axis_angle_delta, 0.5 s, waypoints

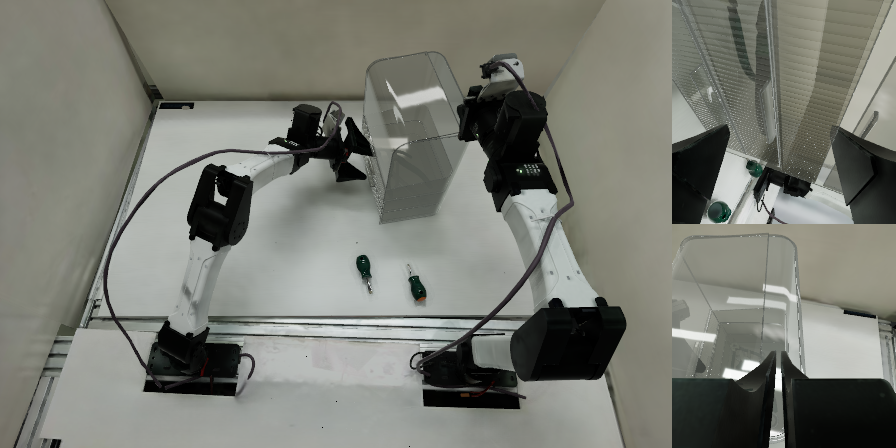R 449 -254 344, 96 20 -17, 21 -98 1, 4. L 478 -78 118, 17 -92 -34, 7 -34 94, 88. Camera -130 -24 913, 47 2 -88, 3 -100 -1

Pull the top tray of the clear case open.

right position: -0.2 0.0 -1.0; rotation: 0.01 1.00 0.02 2.1; gripper: 0.4
left position: -1.3 4.3 -1.5; rotation: 0.96 0.28 0.04 18.4; gripper: 8.8
